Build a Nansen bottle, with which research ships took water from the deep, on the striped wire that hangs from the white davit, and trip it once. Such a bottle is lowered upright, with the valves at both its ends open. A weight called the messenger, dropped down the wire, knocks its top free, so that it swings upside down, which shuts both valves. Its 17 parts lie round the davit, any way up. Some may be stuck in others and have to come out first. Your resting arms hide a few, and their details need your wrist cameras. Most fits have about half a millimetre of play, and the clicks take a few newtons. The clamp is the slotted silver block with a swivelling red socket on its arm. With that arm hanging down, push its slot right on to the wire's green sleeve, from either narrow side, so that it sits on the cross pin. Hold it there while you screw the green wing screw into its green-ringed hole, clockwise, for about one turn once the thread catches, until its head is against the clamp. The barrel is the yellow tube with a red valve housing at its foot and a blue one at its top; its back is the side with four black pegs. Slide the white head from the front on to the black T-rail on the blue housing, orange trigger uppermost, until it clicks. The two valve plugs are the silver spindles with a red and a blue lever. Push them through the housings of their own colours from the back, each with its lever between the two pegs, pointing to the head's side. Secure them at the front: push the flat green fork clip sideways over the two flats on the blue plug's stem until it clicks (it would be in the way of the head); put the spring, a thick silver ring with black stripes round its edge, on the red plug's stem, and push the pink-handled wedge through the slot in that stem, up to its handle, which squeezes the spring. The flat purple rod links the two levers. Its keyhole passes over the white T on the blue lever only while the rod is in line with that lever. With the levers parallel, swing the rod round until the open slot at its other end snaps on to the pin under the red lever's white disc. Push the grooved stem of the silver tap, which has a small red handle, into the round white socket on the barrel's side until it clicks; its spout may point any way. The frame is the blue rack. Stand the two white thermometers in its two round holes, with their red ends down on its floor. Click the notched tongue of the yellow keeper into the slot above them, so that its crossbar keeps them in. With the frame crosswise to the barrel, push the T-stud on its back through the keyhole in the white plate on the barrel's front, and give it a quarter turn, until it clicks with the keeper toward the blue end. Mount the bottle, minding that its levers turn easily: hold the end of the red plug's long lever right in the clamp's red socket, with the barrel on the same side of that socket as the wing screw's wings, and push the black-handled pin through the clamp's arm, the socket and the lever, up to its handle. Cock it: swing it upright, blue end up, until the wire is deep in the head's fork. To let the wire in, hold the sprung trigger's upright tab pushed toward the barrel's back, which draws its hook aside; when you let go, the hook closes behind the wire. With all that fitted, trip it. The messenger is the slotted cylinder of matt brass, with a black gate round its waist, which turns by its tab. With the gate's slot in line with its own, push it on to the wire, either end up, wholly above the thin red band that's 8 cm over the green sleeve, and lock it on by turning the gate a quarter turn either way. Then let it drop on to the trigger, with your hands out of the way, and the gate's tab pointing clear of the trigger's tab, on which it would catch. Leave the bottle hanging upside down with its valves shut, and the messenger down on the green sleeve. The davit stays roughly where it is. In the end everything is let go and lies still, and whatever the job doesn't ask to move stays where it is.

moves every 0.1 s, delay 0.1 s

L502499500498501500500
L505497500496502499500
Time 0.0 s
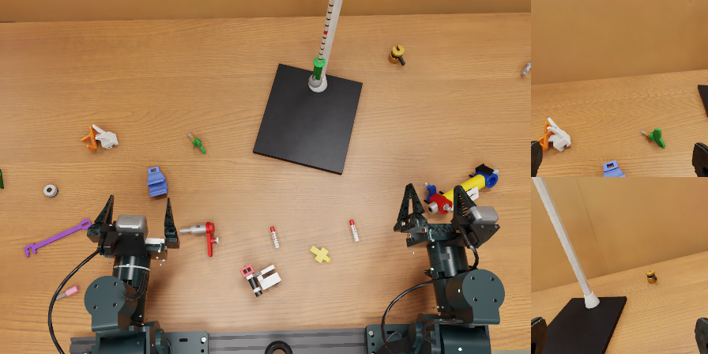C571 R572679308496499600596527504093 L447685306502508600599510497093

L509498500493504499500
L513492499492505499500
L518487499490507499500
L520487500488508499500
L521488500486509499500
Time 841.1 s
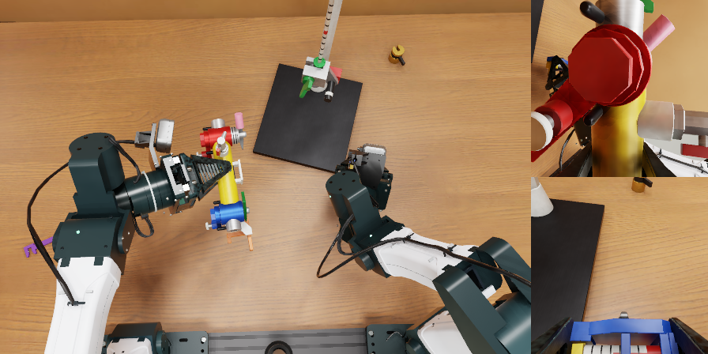C571 R549712332520548586598487485060 L488662310590524537526403498028

R473488502500472492490
R473489499501472491490
R474488498502472491490
R474485498504473491490
R474482498506473492490
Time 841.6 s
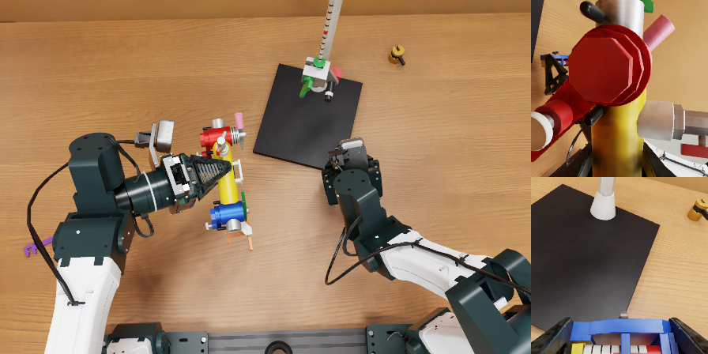C571 R540707334496547588596477517059 L488662310590524537526403498028

R473480498508473492490
R474479497509474492490
R474478495510474491490
R474476494511474491490
R475474493512475491490
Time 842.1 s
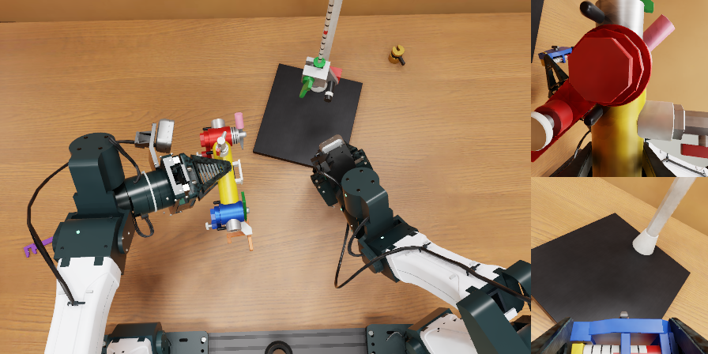C571 R531701334473540587583464542059 L488662310590524537526403498028

R476473492514475492490
R476471492515476492490
R477472490516476492490
R478472489517476492490
R479471488518477492490
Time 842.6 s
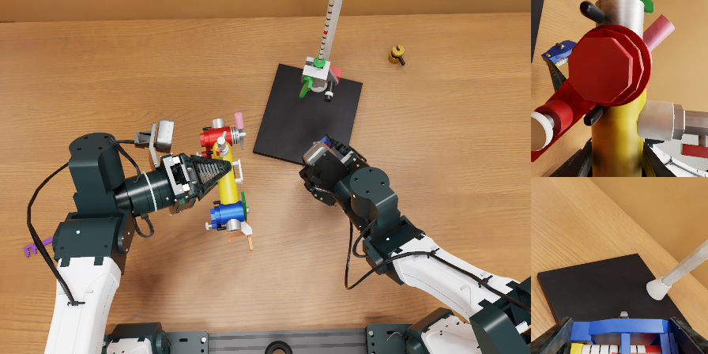C571 R523692332453531583565448556059 L488662310590524537526403498028

R480472486518477492490
R480472485519478492490
R481471484520479492490
R482471483521479492490
R484471482522480493490
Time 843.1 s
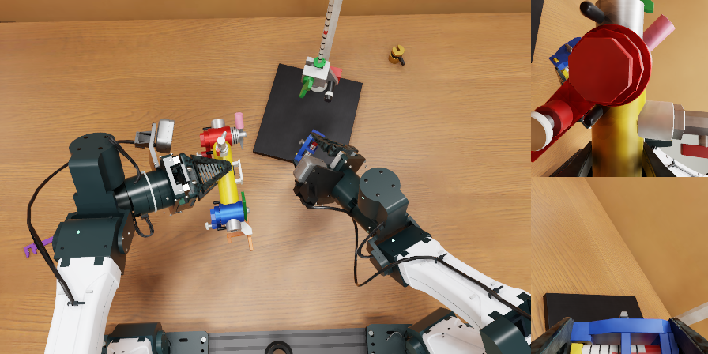C571 R517684328437521574543430557059 L488662310590524537526403498028

R485471482522480493490
R486473480522481493490
R486473479523481493490
R487472478524482494490
R488474477524482494490
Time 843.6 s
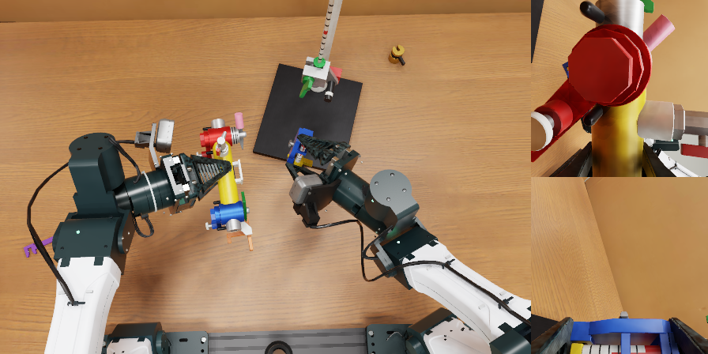C571 R512676322423510563525414544059 L488662310590524537526403498028

R490475476524483494490
R491476476524483494490
R492476475525484494490
R493477475525484495490
R489473473526484496490
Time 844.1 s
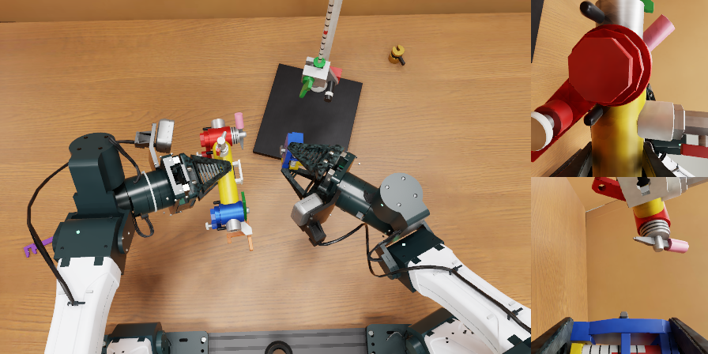C571 R509669315413501549511403522059 L488663310590524537526403498028

R487471472527484497490
R485475476523486498490
R485479481519489498490
R484482485515491499490
R486484487512494500490
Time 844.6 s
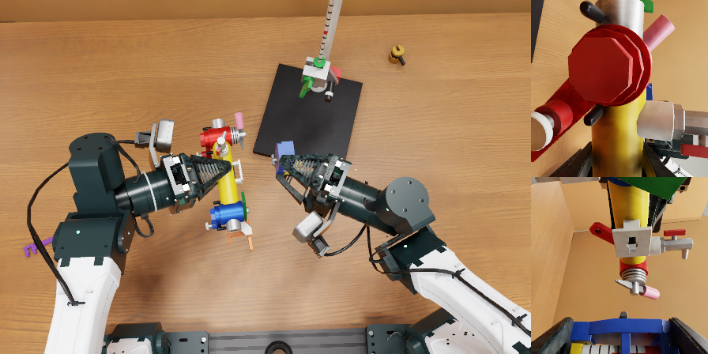C571 R506664310407496537505400501059 L488663310590524537526403498028

R487488488509495500490
R489491490507497501490
R490491492505497501490
R491493493504498501490
R493494494503498501490
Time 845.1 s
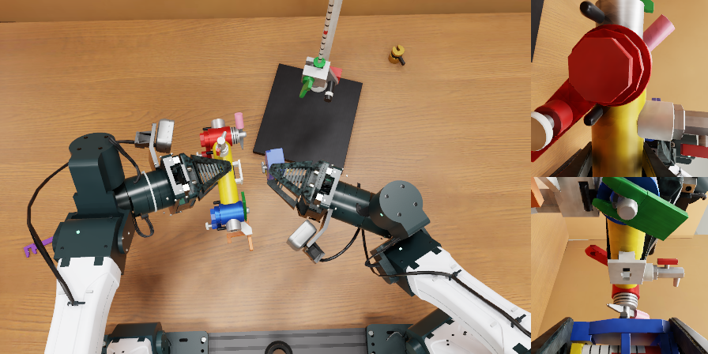C571 R502663306406495533503400495059 L488663310590524537526403498028

R495494496503499502490
R496494497
R496494497
R496496497
R496496497
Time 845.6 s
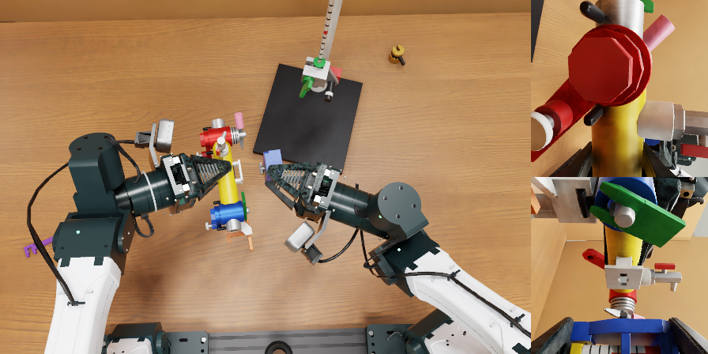C571 R502663306406494533504400494059 L488663310590524537526403498028

R496496497
R496495497
R497495497
R498496498
R498496498
R498496498
R498496498
R498496498
R498496498
R498497498
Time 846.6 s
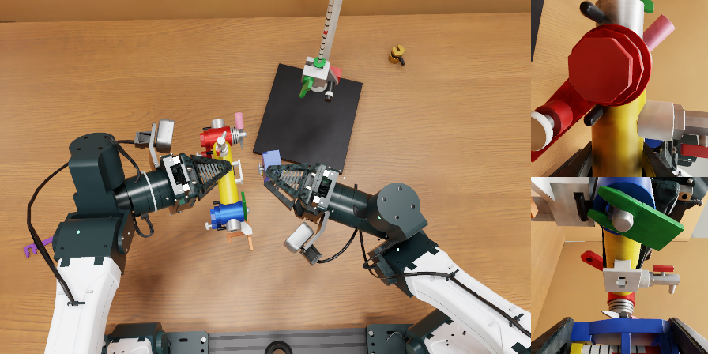C571 R501662306406493532505400493059 L488663310590524537526403498028

R499498499
hold
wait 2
R497499500
R494500500
R492501500
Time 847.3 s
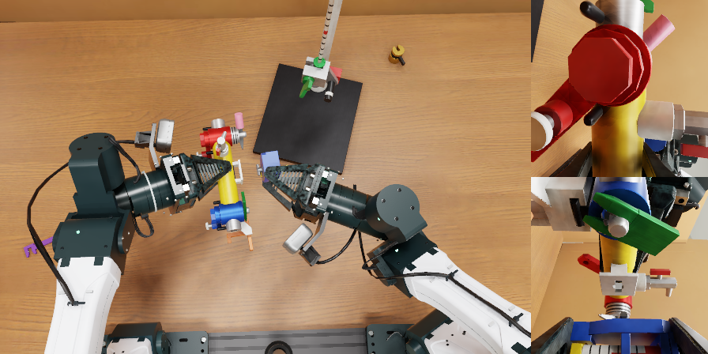C571 R500662305405493532505400493059 L488663310590524537526403498028

R492501501500499500490
R492499502
R491499502
R494497501
R497497501
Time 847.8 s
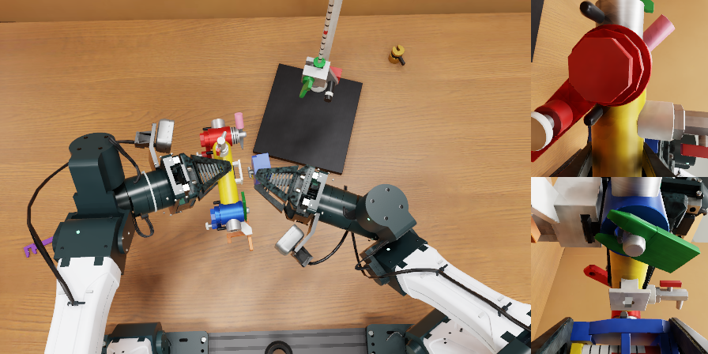C571 R497664305405494530505400494059 L488663310590524537526403498028

R499496502
R499496501
R499496501
R499496501
R499496501
R499496501
R499497501
hold
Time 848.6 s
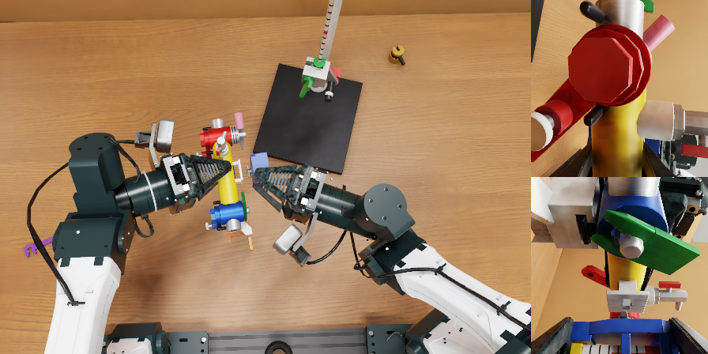C571 R497663305405493531505400493059 L488663310590524537526403498028

hold
R498500500
R496500499
R496500500
hold
hold
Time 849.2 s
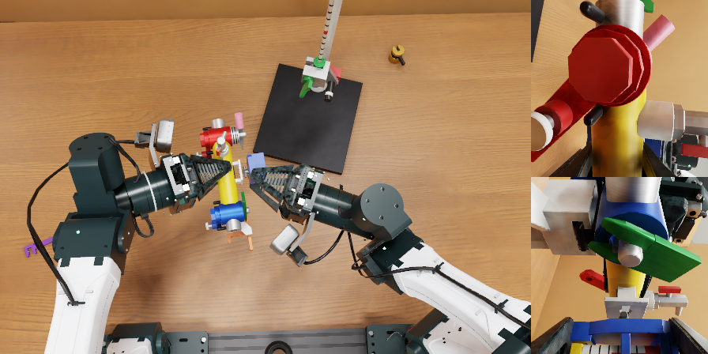C571 R496663305405493531505400493059 L488663310590524537526403498028

hold
hold
hold
R500500499
R499500499
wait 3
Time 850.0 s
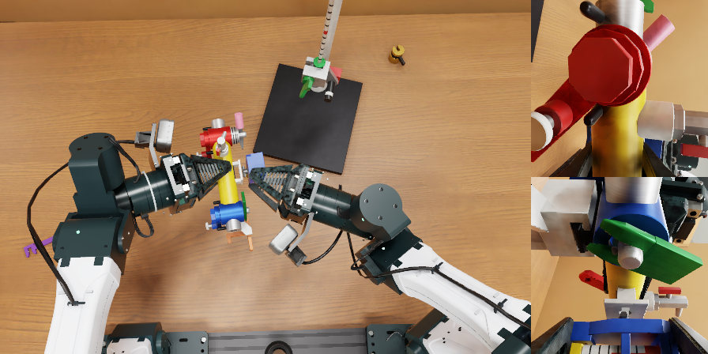C571 R495663305405493531505400493059 L488663310590524537526403498028

hold
R498499500
R496499499501500501490
R497500500
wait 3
R498500499
R496500499
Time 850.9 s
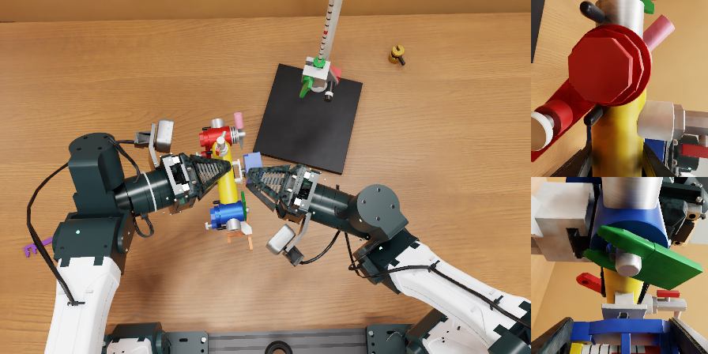C571 R495663305405492531506400492059 L487663311590524538526403499028

R495500499
R494500499
R496500500
R498500500
R498499499
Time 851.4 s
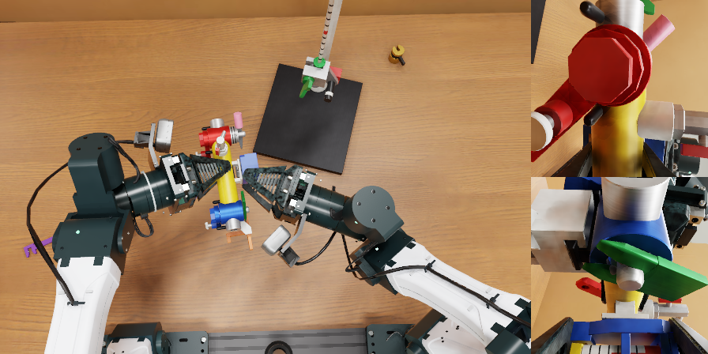C571 R493663305405492531506400492059 L487663311589524538526404499028

R498499499
R498499499
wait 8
R500500498499497500490 L503499497500502499490
R500500496499495500490 L506499495500503499490
R501498496495496499490 L506499496500503499490
R501496495492496499490 L505499496500503499490
R502495494486496499490 L505499495500504499490
R502495494482496499490 L506498495500504498490
